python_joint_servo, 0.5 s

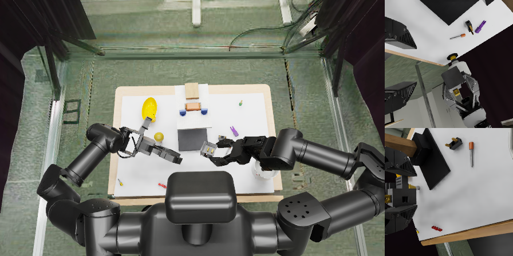R joints -57 -73 79 -135 108 -43 2, 305 -92 178, 20 62 -76, -89 43 12, 59. L joints -29 49 -49 -93 63 55 -57, 291 57 144, -32 -89 -33, -48 -15 86, 65. Camera 3 16 1334, 34 -1 -94, -2 -100 1
right.servo_j([-0.995, -1.280, 1.385, -2.359, 1.881, -0.755, 0.034])
right.gripper.move(0.059)
left.servo_j([-0.499, 0.851, -0.848, -1.620, 1.103, 0.960, -0.990])
left.gripper.move(0.065)

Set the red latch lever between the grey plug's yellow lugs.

right.gripper.move(0.045)
left.servo_j([-0.585, 0.940, -0.974, -1.773, 0.809, 0.838, -1.087])
left.gripper.move(0.066)
